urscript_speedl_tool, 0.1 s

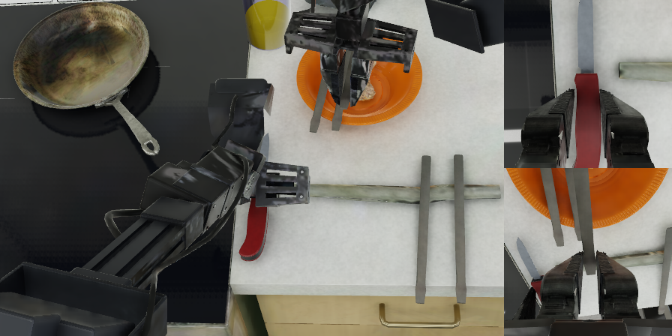R 22 754 583, -4 100 -5, 95 2 -30, 12. L -97 829 491, 5 90 44, 99 0 -10, 23. Camera 854, -11 84 54, 99 13 0

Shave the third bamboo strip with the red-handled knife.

speedl(in_tool([0.002, 0.005, 0.023, -0.05, 0.03, -0.04]), a=5) # right
rq_move(255) # right
speedl(in_tool([-0.006, -0.002, 0.000, 0.00, 0.00, 0.00]), a=5) # left
rq_move(255) # left
